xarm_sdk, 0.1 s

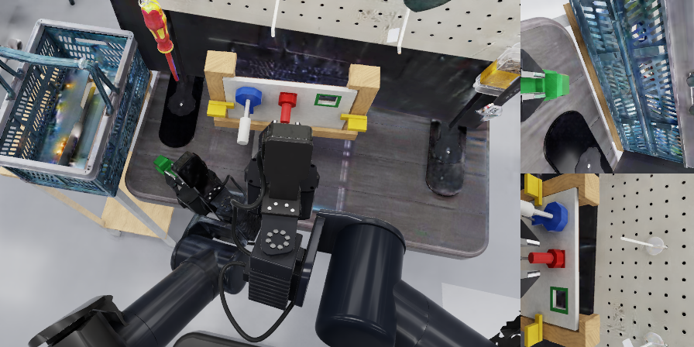R 474 63 325, 90 10 -41, 11 -99 0, 23. L 480 276 26, 41 77 -48, 88 -47 0, 14. Camera 231 46 857, 32 7 -94, 21 -98 0
right.set_servo_cartesian([474.0, 62.7, 324.7, -179.5, -65.5, 5.5])
right.set_gripper_position(187)
left.set_servo_cartesian([479.9, 276.4, 25.8, 179.7, -61.2, 62.2])
left.set_gripper_position(113)

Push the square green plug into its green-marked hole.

right.set_servo_cartesian([473.9, 62.7, 324.6, -179.4, -65.5, 5.6])
right.set_gripper_position(195)
left.set_gripper_position(18)
